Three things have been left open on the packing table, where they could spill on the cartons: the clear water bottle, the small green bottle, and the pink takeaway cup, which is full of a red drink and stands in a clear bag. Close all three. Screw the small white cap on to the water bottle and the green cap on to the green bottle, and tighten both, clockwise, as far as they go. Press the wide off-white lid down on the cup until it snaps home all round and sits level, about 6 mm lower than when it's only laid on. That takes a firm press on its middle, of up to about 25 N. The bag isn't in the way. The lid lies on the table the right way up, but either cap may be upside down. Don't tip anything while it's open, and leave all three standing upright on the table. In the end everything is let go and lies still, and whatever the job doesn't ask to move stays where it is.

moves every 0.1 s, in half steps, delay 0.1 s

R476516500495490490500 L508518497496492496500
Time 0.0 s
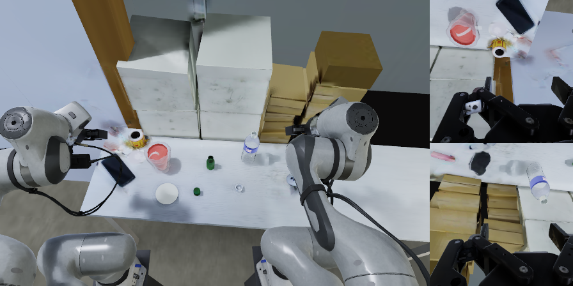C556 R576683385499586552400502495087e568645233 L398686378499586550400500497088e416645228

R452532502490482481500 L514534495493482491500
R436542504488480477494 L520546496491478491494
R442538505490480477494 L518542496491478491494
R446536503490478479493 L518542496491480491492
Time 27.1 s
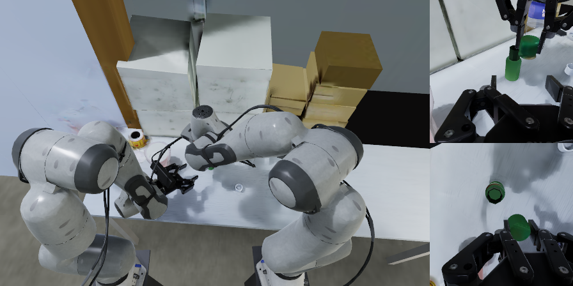C556 R491755393500600500527500404031e553621318 L480762389571532563567500425074e423625323

R511492529 L535534527
R506494524 L528524522
R503496514 L513512513
R505496512 L513510511
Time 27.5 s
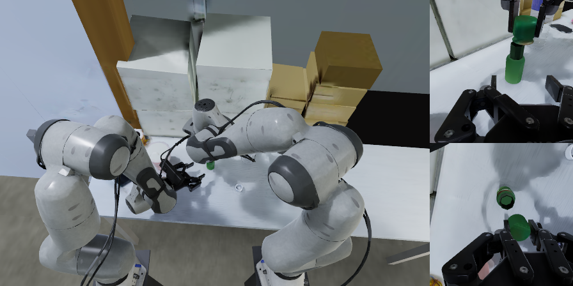C556 R493753399500600500528500404031e554622321 L487768394571532563567500425074e426631333

R505496510 L511512509
R505496512 L515514511
R505498512 L513514509
R505500510 L511508509
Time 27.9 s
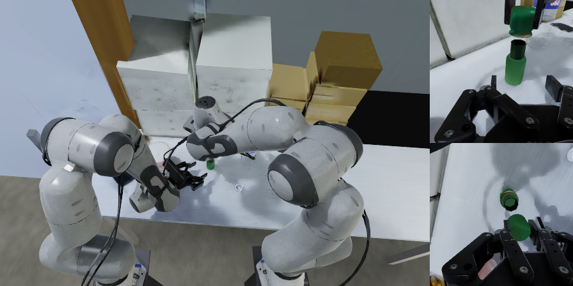C556 R493753401500600500528500404031e554622321 L489770396571532563567500425074e427632336

R505498510 L509508507
R503496508500498500490 L509510507
R503496508 L509510507
R503500506 L506506503
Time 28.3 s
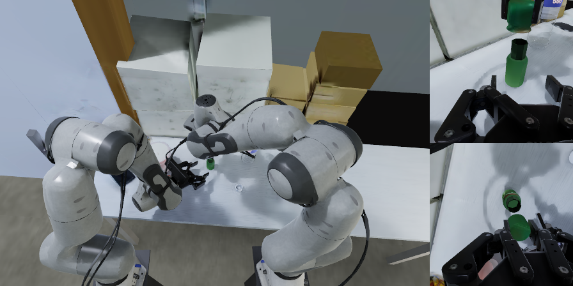C556 R494752402500600500529500404031e554623322 L491772397571532563567500425074e428634338

R502502504
hold
hold
hold
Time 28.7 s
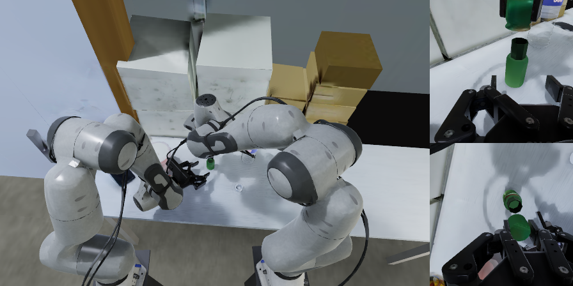C556 R494752403500600500529500404031e554623322 L492772398570533563567500425074e428635339

hold
hold
hold
L513504513
L524510524
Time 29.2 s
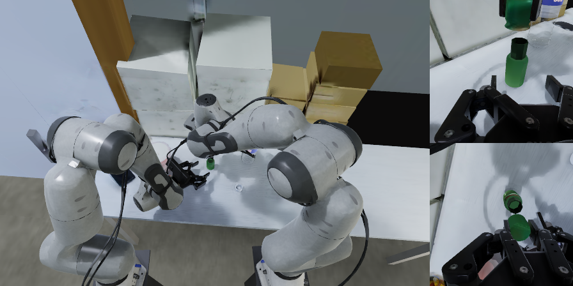C556 R494752403500600500529500404031e554623322 L492772398570533563567500426074e428635339

L531514529
L520514518
L511508513
L511508511
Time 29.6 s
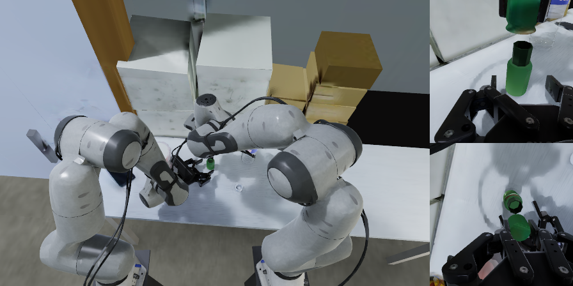C556 R494752403500600500529500404031e554623322 L496774402570533563567500426074e430637341

L513510513
L513510511e491514517
L511508511e487512515
L507506513
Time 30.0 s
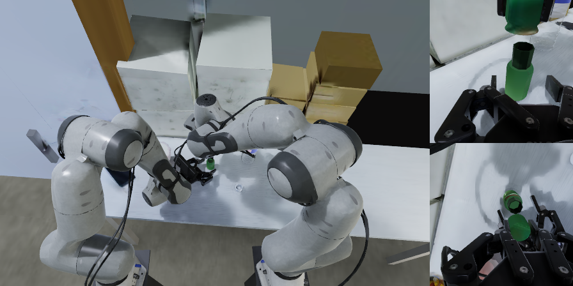C556 R494752403500600500529500404031e554623322 L499775404570533563567500426074e430639343

L509508511
L508506503498502500460
L502504502498500500460
L498502502500500500460
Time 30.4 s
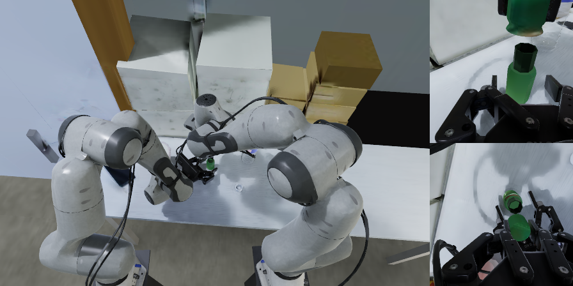C556 R494752403500600500529500404031e554623322 L500776405570533563567500425062e429640344

L500500502500500500460
L500500502500500500460
L498502502500500500460
L498502500500500498462
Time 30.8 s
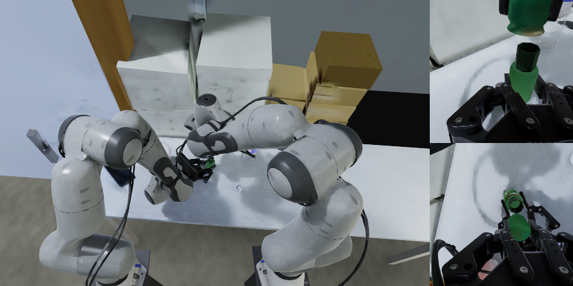C556 R494752403500600500529500404031e554623322 L500776405570533563567500426038e429640344

L500502500500500498462
L500502500500500500462
hold
hold
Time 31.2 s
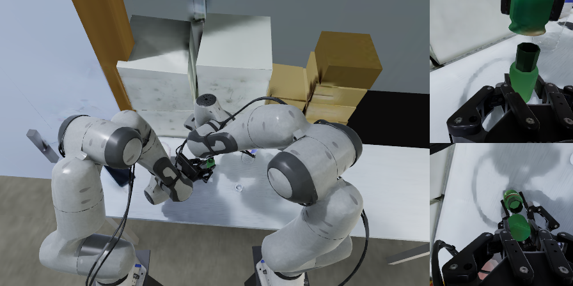C556 R494752403500600500529500404031e554623323 L500776406570533563567500426038e429640345

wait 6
R516512505
R531524507
R529534509
R515534507
R500520502
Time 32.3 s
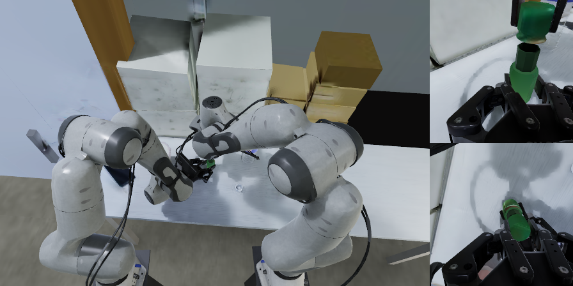C556 R499757404500600500529500404031e554623324 L500776406570533563567500426038e429640345

R500518502
R500518500
R500524500
R500516502
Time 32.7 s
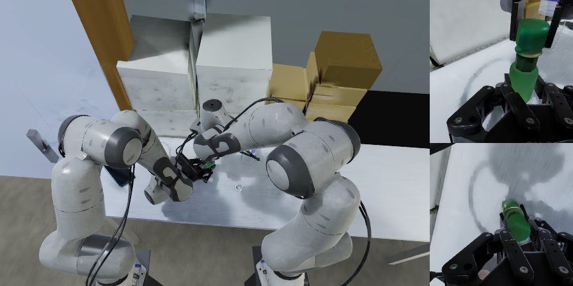C556 R499761404500600500529501404031e554624327 L500776406570533563567500426038e429640345

R500510502
R500512502
R500518502
R500520502
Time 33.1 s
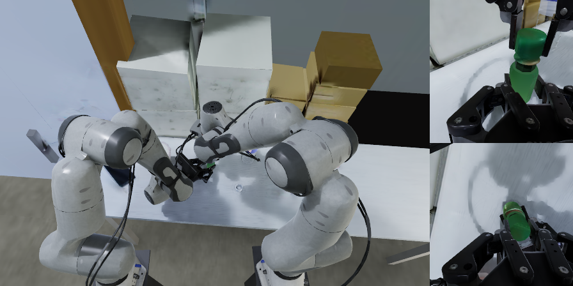C556 R499763404500600500529501404031e554625328 L500776406570533563567500426038e429640345

R500514500
R500506500
R500506500
R500506500
